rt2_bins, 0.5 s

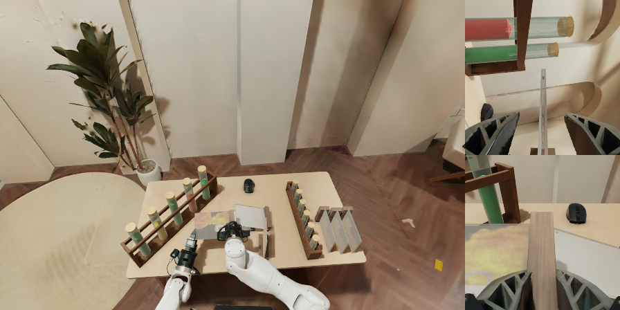R 539 46 175, 87 8 -50, 8 -100 -1, 23. L 500 219 150, 95 -22 23, -25 -3 97, 39. Camera -59 8 1243, 71 3 -71, 3 -100 -2

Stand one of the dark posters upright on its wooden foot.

0 128 128 128 129 128 128 255 130 126 129 130 127 129 255
